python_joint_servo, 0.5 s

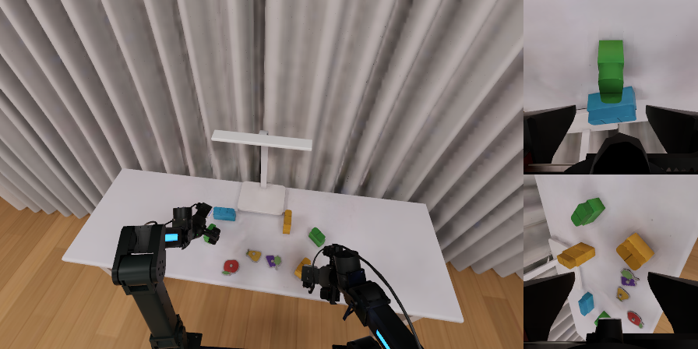R joints 17 53 26 -25 0 -75, 247 -172 169, 60 20 -78, -80 3 -61, 80. L joints 7 106 45 8 19 25, 404 251 83, 59 -26 -76, 40 92 0, 80. Camera -80 12 983, 65 4 -76, 7 -100 1
right.servo_j([0.294, 0.921, 0.460, -0.432, 0.008, -1.301])
right.gripper.move(0.080)
left.servo_j([0.128, 1.848, 0.778, 0.138, 0.332, 0.438])
left.gripper.move(0.080)

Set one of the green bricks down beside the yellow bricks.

left.servo_j([0.130, 1.977, 0.741, 0.307, 0.330, 0.438])
left.gripper.move(0.058)
